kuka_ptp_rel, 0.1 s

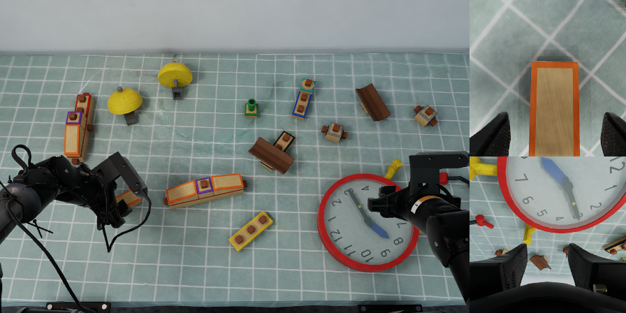R joints 3 55 -30 -7 37 7, 234 -297 138, 52 -2 -85, -2 100 -4, 47. L joints -3 87 -35 -25 36 70, 248 240 42, 15 -21 -96, -80 -60 1, 54. Camera -7 -3 852, 40 0 -92, 1 -100 0

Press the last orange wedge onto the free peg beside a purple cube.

R: PTP_REL {A1 0.37, A2 0.00, A3 -0.04, A4 -0.59, A5 0.10, A6 0.65}
R: GRIP(47.8)
L: PTP_REL {A1 -0.21, A2 0.57, A3 0.22, A4 -0.48, A5 -0.76, A6 0.39}
L: GRIP(55.3)
